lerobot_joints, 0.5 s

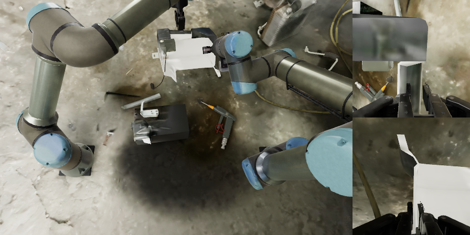R joints 113 -94 128 -160 -98 11, 449 -157 219, 59 10 -80, -17 99 0, 9. L joints 45 -48 46 -71 -113 40, 518 -13 233, -46 -7 -88, 87 15 -47, 21. Camera -169 -2 976, 37 0 -93, 1 -100 0
{"right_j1.pos": 112.8, "right_j2.pos": -94.5, "right_j3.pos": 128.3, "right_j4.pos": -160.3, "right_j5.pos": -98.4, "right_j6.pos": 11.2, "right_grip.pos": 11, "left_j1.pos": 45.5, "left_j2.pos": -48.4, "left_j3.pos": 46.4, "left_j4.pos": -70.6, "left_j5.pos": -112.6, "left_j6.pos": 40.4, "left_grip.pos": 25}

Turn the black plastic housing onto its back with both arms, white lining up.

{"right_j1.pos": 112.8, "right_j2.pos": -94.4, "right_j3.pos": 128.3, "right_j4.pos": -160.3, "right_j5.pos": -98.3, "right_j6.pos": 11.1, "right_grip.pos": 0, "left_j1.pos": 45.5, "left_j2.pos": -48.4, "left_j3.pos": 46.0, "left_j4.pos": -70.5, "left_j5.pos": -112.7, "left_j6.pos": 40.5, "left_grip.pos": 69}
